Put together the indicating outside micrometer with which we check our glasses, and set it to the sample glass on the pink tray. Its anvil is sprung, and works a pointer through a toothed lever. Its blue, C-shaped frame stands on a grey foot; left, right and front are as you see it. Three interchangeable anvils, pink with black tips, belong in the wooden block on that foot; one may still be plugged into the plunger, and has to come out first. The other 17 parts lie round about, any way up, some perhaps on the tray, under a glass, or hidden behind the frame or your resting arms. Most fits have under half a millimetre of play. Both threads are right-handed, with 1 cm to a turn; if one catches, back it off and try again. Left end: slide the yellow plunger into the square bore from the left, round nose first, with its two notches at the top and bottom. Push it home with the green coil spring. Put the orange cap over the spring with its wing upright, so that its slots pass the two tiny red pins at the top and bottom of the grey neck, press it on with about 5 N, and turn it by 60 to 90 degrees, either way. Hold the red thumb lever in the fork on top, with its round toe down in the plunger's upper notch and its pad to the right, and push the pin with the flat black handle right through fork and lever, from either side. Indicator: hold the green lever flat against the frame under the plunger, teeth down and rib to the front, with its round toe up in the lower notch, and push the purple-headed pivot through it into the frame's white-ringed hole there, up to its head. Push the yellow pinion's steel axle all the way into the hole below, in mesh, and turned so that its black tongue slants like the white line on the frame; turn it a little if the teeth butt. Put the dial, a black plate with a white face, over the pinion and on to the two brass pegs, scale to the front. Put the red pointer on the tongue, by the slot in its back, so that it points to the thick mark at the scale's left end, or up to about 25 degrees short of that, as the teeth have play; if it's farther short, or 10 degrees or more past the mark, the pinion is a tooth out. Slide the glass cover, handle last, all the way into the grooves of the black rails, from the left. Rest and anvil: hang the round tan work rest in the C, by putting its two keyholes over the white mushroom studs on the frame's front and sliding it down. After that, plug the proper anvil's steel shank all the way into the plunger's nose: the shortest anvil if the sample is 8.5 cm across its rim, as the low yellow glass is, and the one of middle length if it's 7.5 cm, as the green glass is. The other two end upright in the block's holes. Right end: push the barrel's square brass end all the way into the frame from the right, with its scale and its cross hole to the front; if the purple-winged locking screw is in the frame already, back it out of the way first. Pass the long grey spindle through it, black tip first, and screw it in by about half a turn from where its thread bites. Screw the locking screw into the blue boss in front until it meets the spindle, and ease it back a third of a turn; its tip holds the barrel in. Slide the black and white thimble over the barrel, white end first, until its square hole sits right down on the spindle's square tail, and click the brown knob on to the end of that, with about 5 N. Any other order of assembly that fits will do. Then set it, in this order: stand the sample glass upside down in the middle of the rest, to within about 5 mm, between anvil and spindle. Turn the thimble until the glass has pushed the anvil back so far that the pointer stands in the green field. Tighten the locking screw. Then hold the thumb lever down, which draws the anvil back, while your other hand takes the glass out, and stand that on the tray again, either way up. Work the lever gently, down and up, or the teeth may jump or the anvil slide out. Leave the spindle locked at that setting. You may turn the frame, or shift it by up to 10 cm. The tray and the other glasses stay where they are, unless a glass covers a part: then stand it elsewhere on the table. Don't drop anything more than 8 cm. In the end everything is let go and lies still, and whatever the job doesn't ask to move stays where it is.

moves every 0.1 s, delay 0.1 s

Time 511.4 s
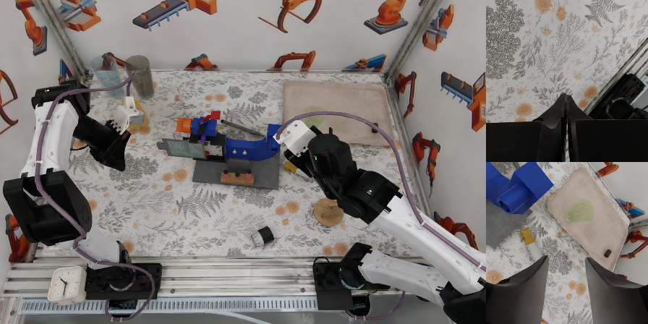C560 R551674361482546587571445543041 L430695358550587505561469427000

R520514467480510511500 L525516530512512468500
R519514469481510512500 L525514535515509468500
R519513472481510513500 L524513538516508468500
R520514477481510514500 L522510540518505469500
